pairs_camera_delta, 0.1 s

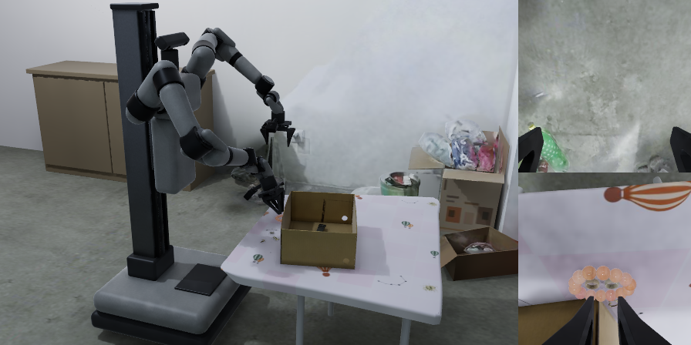R 75 137 1950, 38 91 16, 41 -32 85, 17. L 78 -124 2262, 0 94 34, -95 -11 30, 89. Camera 830, 0 -94 -34

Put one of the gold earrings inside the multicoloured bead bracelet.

R: position x=-9 y=-3 z=-38 rotation rx=+0.0 ry=+0.6 rz=+0.2 grip=+8 | L: position x=+0 y=+0 z=+0 rotation rx=+0.0 ry=+0.0 rz=+0.0 grip=-1
